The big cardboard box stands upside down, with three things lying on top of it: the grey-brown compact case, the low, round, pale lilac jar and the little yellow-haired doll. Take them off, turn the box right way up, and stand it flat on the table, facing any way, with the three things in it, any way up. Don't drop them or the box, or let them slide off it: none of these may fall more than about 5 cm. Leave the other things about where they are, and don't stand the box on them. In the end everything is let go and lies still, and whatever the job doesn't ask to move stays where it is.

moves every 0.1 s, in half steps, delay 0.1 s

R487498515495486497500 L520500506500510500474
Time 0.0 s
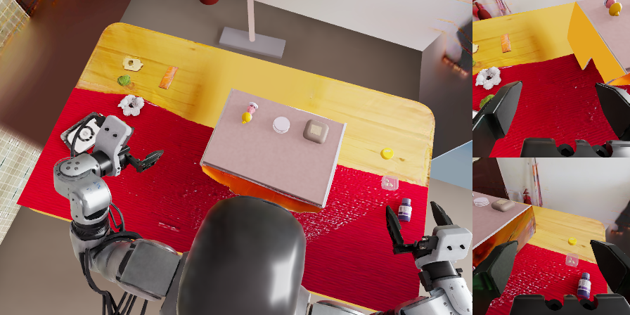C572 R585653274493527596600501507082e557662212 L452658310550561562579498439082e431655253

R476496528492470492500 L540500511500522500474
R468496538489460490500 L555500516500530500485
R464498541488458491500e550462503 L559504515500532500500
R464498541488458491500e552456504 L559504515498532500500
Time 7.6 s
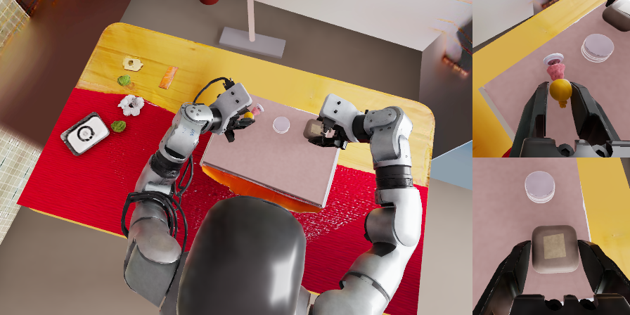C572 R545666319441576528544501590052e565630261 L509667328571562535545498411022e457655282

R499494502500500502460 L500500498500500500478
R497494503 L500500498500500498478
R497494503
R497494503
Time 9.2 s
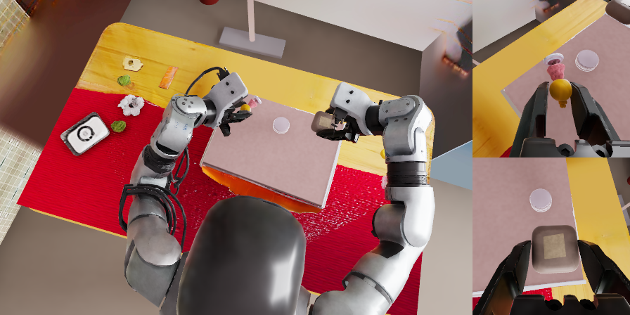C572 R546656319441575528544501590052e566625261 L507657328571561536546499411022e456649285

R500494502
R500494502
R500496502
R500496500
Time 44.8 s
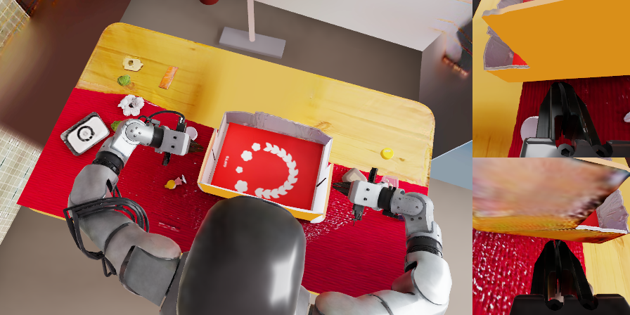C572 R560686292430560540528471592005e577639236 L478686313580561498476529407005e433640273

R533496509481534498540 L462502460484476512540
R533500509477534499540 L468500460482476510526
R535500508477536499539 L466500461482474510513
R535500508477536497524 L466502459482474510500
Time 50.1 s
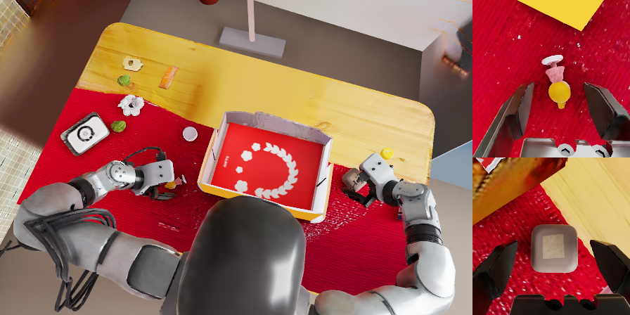C572 R576696298462580546578501563081e577636239 L460697293558581509517499401055e425621264

R501498504500500498460 L500500500500500500460
R501498504500500498460 L500500500500500500460
R503498503501498498460 L500500500500500500477
R503498503501498498460 L500500500500500500479
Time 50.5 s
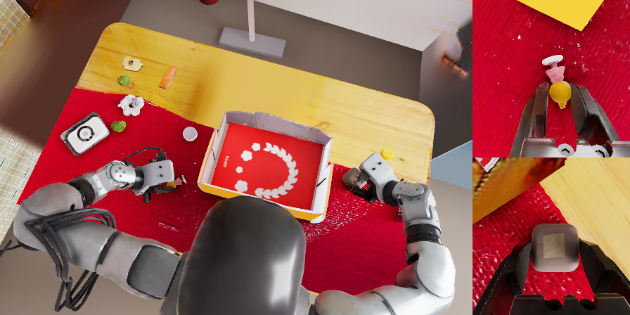C572 R576696298462580546578502562051e577636239 L460697293558581509517499401022e425621264

R501496504501498498460 L500500500500500500479
R501498504 L500500500500500500479
R501498504
R503498503
R501498504
R503498503
R506470499 L496474499
R507444496 L489448498
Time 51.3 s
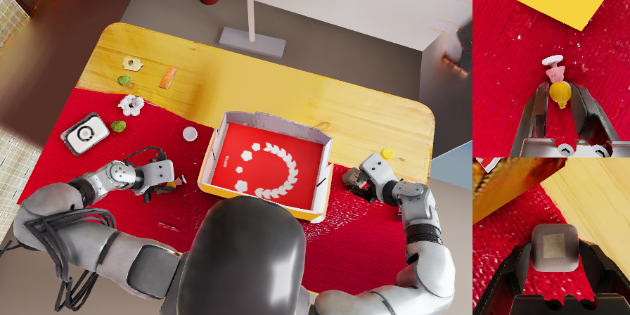C572 R576696298462580546578501562052e578636239 L460697293557582509516499401022e425620264

R503436495 L491440496
R499440502 L497448497499498494490
R497464503 L501472496499498494490
R497478507 L501488498
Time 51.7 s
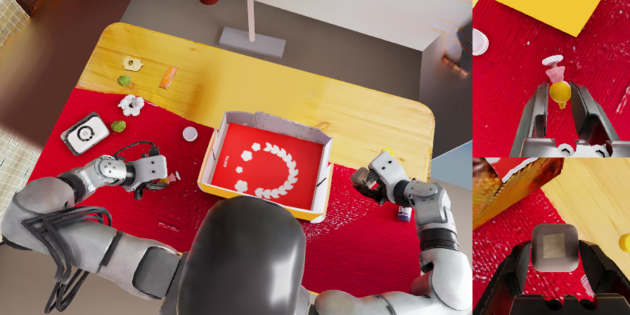C572 R578688296463581545578500562052e580630236 L458687294557582510515501401022e428612264

R498488509 L501498496
R502490508
R502490508
R502490508
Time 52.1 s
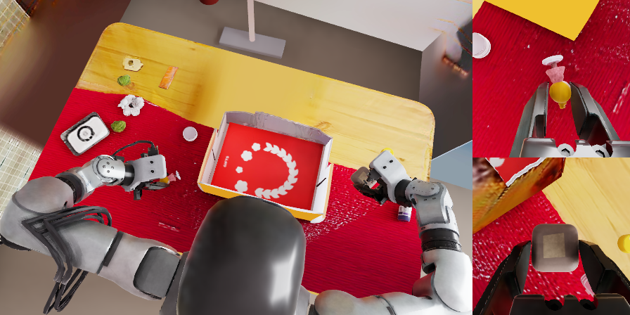C572 R578687296463581545578501563052e580630236 L458686293558581509515501401022e428610264

R502490508
R502490508
R502490508
R501492506
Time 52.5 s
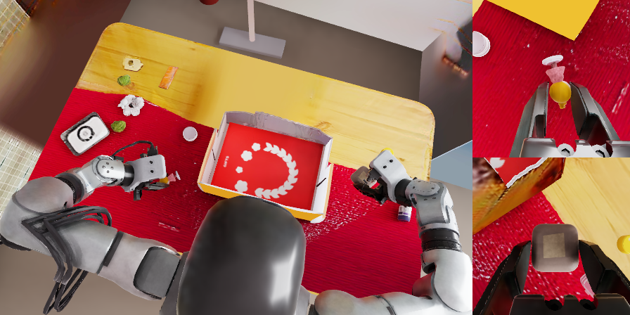C572 R578686296463581545578501563052e580630236 L458687293558581510516500401022e428610264

R501496504
hold
hold
L511470522500510500490
L521438544500520500490
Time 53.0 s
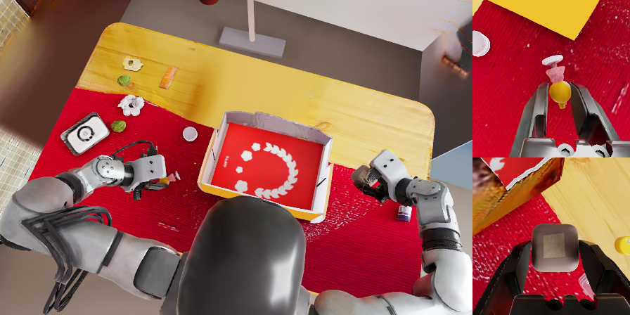C572 R578686297463581546578500563052e580630236 L458686293558581509516499401022e428610264

L530414565500526500490
L530410569500528500490
L545410572502530500490
L554412572503534503490
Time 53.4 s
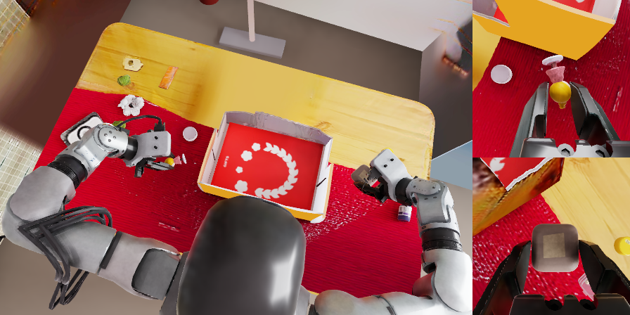C572 R578686297463581546578500563052e580630236 L465673302561579497499497400022e429613265

L570426570506524509490
L578446560505510513490
L588486533499504513490
L603510519496504509490
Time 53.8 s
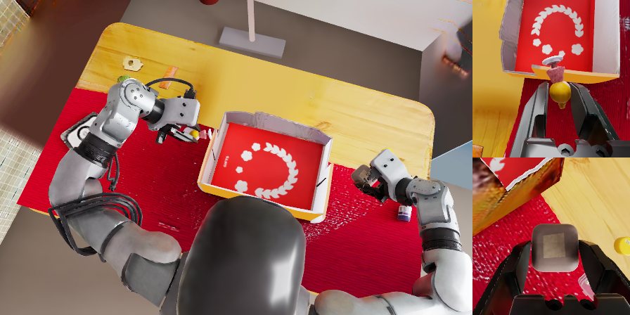C572 R578686297463581546578500563052e580629236 L481660313561579488481501402022e433629277

L611528507497498507490
L613534502501494506490e566516546
L607546493503486505490e561524533
L609554485505484503490
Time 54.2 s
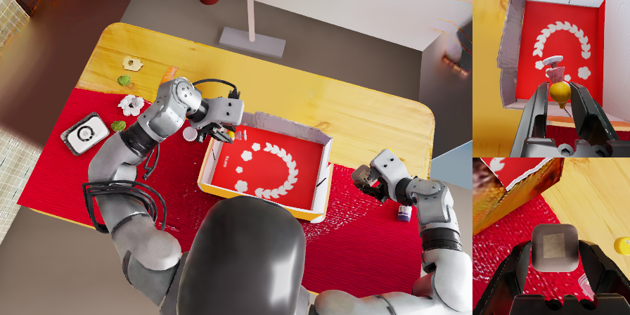C572 R578686297463581546578500563052e580629236 L501666313558581486481497402022e445635286

L607560473502484500490
L601560476504482501490
L601562476506484499490
L600564479508484500490
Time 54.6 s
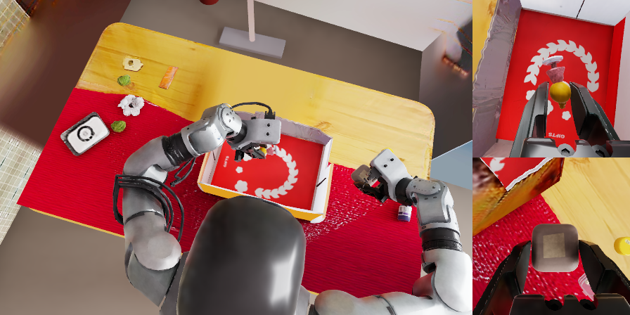C572 R578686297463581546578500563052e580629236 L520678307558581489489495401022e457643289

L575560495508484500490
L560554500508486500490
L537544510508490500490
L532534507508496498490
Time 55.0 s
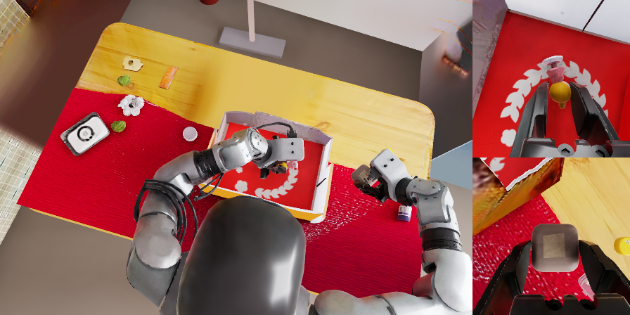C572 R578686297463581546578500563052e580629236 L532691302557582494497495400022e468651286

L521522510508500498490
L518516506508502498490
L514504507508502498490
L507502504
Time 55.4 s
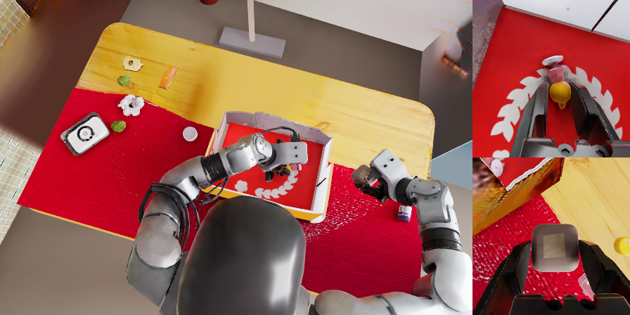C572 R578686297463581546578500563052e580629236 L535696303558581496498497400022e471654284

L505502503
L504502501
L504502501
hold
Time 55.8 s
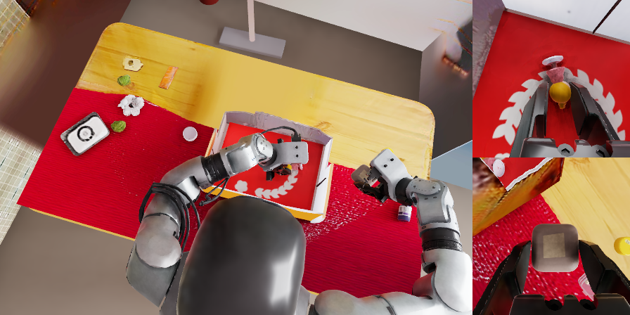C572 R578686297463581546578500563052e580629236 L535696303559581497498497400022e471654284

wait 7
R493478522500496500490 L502502501502500501540
R486458544500492500490 L502502501502500501540
R479448558498490499490 L506496501504500501540
R482454554495492497490 L505494505504500501522
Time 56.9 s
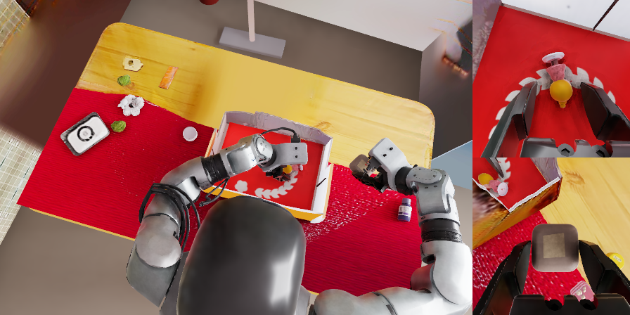C572 R575679303460579547575499566052e579628240 L535697303558581496498497400055e471654284

R469458552494490499490 L489460507504496501508
R461462552494490499490 L472428511504492501500
R445470548496488499490 L458396512505492497500
R434478542495488497490 L460380512504494493500
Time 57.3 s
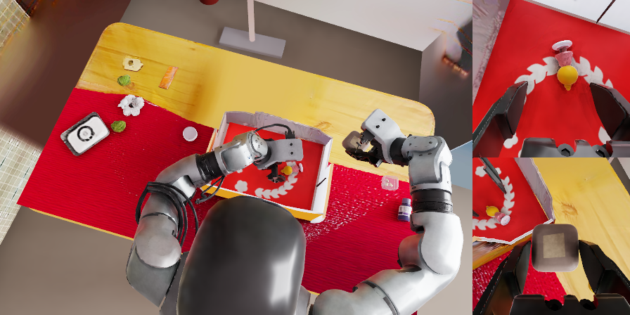C572 R568670315457579543570499571052e574626251 L530692305556583499502498400069e468652285

R421492531495486497490 L450382516503494493500
R409500523495486497490 L447384519503494495500
R408510511497486497490 L441390520503494495500
R399516507498484499490 L433396522503494495500
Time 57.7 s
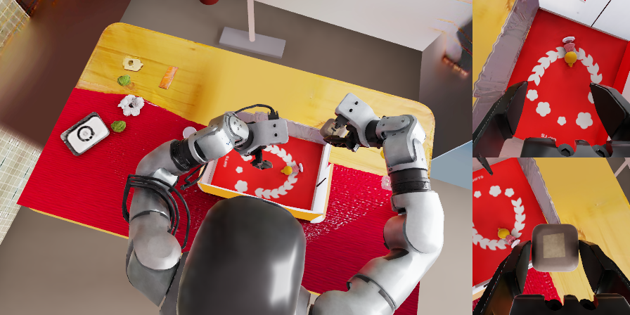C572 R553668320454580538564500577052e569625258 L518674309556583504508499400069e459644289

R401524499500486498490e477526518 L425410524501494494500
R398526493500486500490e477532516 L420422527501494494500
R400530486502486500490 L411444533503492493500
R409532486501486498490 L410460536504494493500
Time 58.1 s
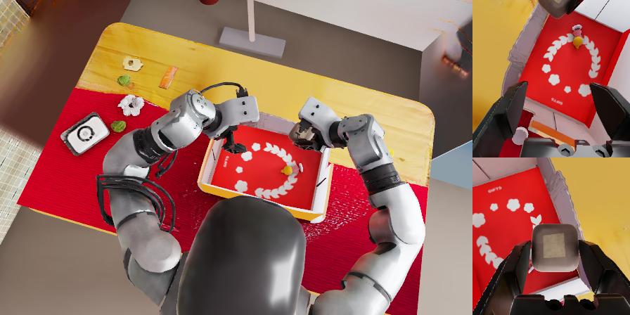C572 R536673320451581533557502582052e565629261 L502661314555583506515497401069e448634288

R409540480501486498490 L408490538504494493500
R406542477502486500490 L409510540507494494500
R412550473500488498490 L419538540507494494500
R410554476500486500490 L426550542511492495500
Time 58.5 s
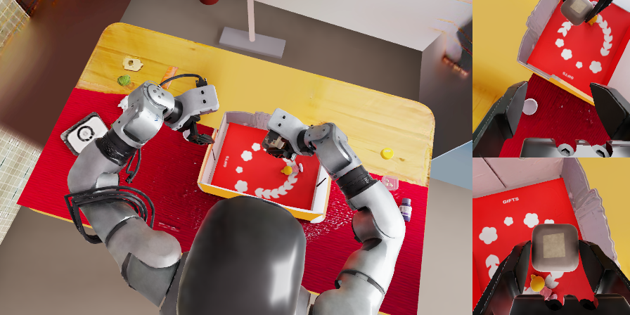C572 R520680316449581530551501586052e560635263 L484664319556583507521494402069e436631280

R432554481500488498490 L438566541511492495500
R448552488501488498490 L442572540514492497500
R470546495503492497490 L455566535512494497500
R479542499 L462556531512494499500
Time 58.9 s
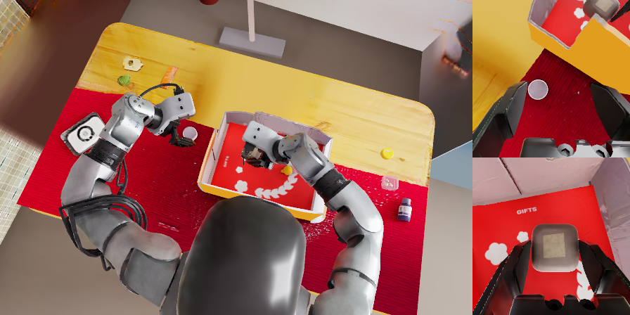C572 R509689313447581526546502589052e554640264 L472679323556582510527494404069e433636275

R487532499 L471538527510494500500
R487524499 L478530520506496501500
R491514498 L489512515506498501500
R491508496 L496502509
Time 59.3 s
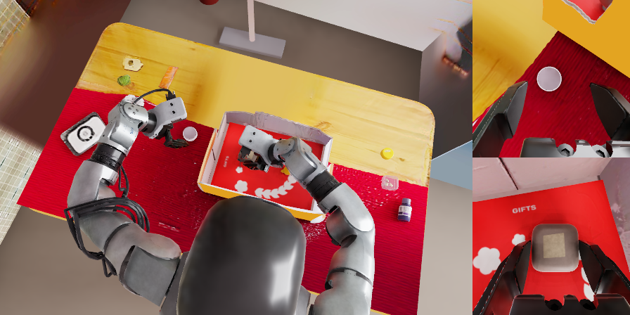C572 R507694314447581526545501589051e552643264 L467687326556581515530496405069e433640274

R493504496 L500496508
R490504494 L502492510
R490502494 L502492510
R490502494 L504492507
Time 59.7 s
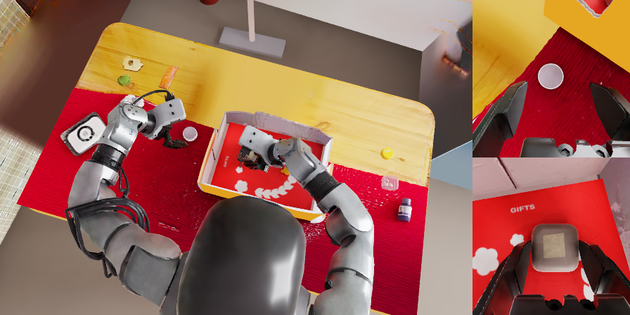C572 R507694314447581527546500589051e551643264 L466688326556581515530497405069e433641274

R490502494 L504492507
R490502494 L504492507
R490502494 L504490509
R490502494 L504490509
R493502496 L504492509
R495502497 L504492507
L504492507
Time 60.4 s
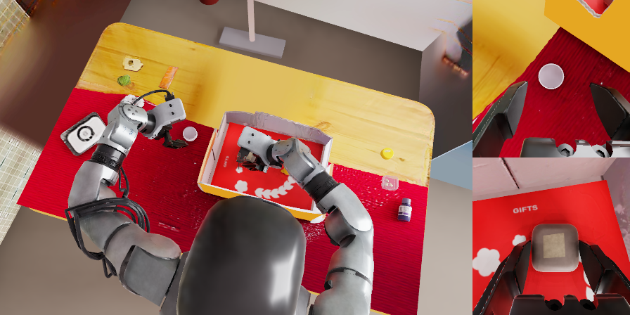C572 R507695313447581526544500590051e551643264 L466688326556581515530497405069e433641274

L504492507
L504492507
L502492508
L504490507
L504490507
L504492507
L502492508
L502492508
R500500500500500500518 L509510514
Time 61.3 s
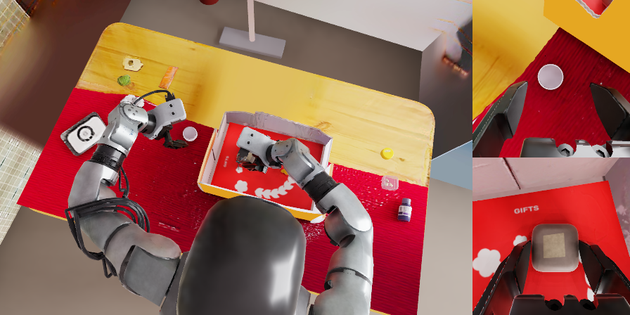C572 R506695313447581526544500590051e551643264 L466688326556581515530497405069e434641274

R500500500500500500518 L517528521
R500500500500502500516 L520536524
L514532523
L508524519
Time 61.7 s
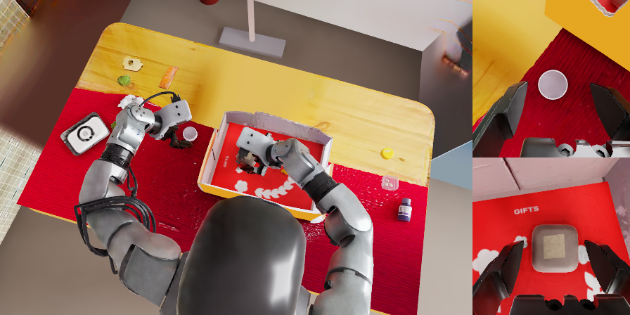C572 R506695313447581526544500590068e551643264 L469693327557581515530497405069e437644276

L508518517
L505506513
L507498511
L504492507
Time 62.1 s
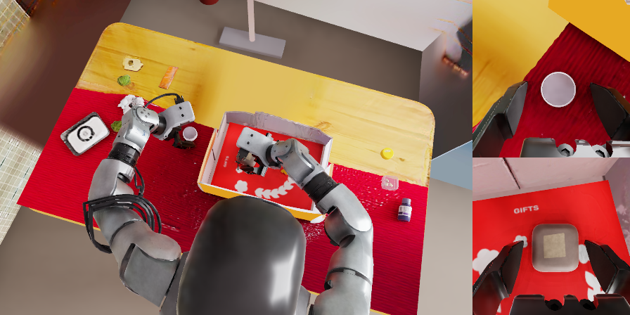C572 R506695313447581526544500590068e551643264 L470697329556581515530497405069e439646277

L506492507
L506492507
L504492509
L504492507
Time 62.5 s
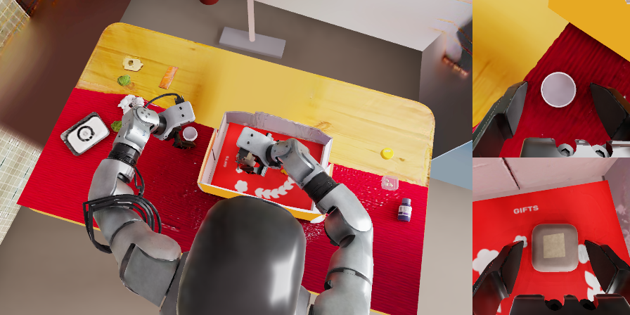C572 R506695313447581526545500590068e551643264 L470697329556581515530497405069e439646277

L504492507
L506492509
L506492507
L506492507
L506492507
L506492507
L506492507
L506492507
R521464493500502502500 L506492507504502499460
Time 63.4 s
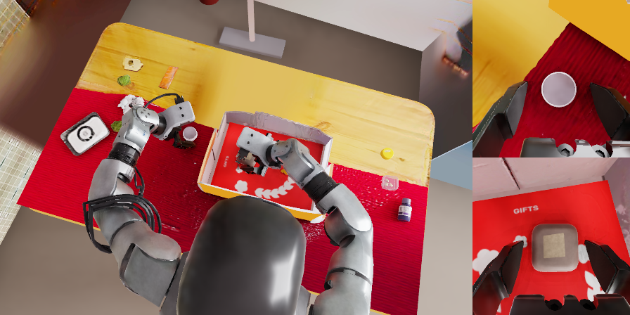C572 R506695313447581526545500590068e552643264 L470697329556581515530497405069e439646277

R540430485501504504500 L506492507504502499460
R559408472502502508500 L504492507504502499460
R570408465502502508500 L504492507502500500462
R575412460502500510500 L506492507502500500464
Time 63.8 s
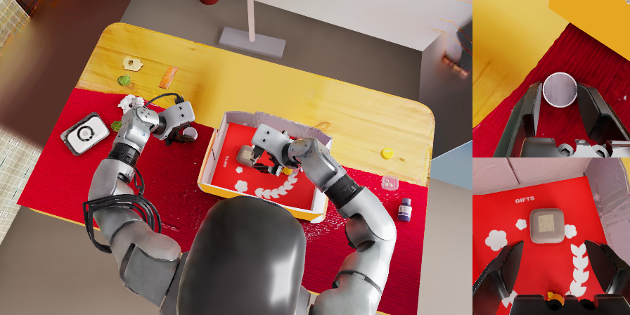C572 R517684311448580529548499588068e561639260 L470697329556581516530498405037e439646277

R581420459502502510500 L506492507502500501464
R585422462502502510500 L499466506504502501464
R586420463504502509500 L495440505
R588420465504502509500 L497432503
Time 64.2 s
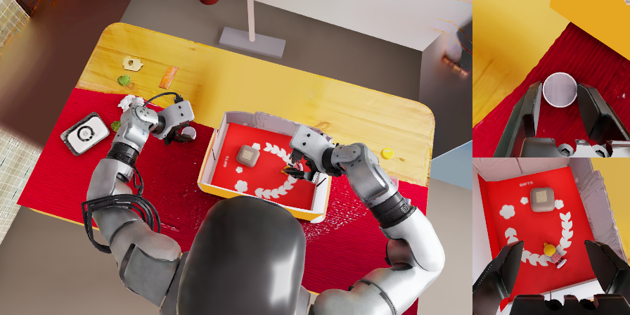C572 R534671304447578532551500586068e574631249 L468695329555582516530498405037e439645277

R595420466504504509500e531466431 L503436503
R578428472504500509500e520476446 L507460503
R573438479506502507500 L507476504
R559450490507504503500 L510484508
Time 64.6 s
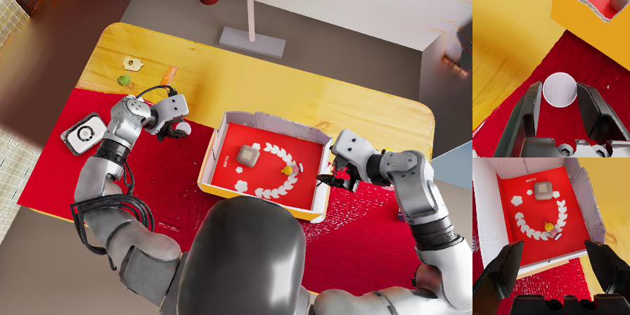C572 R548659298443575532551502586068e580625239 L467688329554582515530498405037e436641277

R545466490505504503500 L508486506
R528480496 L506486507
R516488498 L506486509
R509494502 L506488509
